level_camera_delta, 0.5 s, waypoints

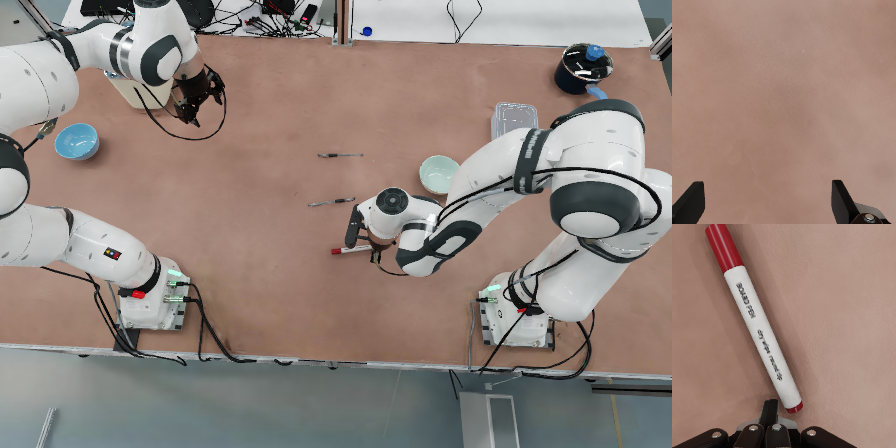R 122 1113 366, -1 100 1, 25 -1 97, 1. L -358 875 687, 0 100 0, 58 0 82, 89. Camera 1133, 0 93 38, 100 0 0

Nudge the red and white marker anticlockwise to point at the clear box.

R485505564499456499499 L500500500
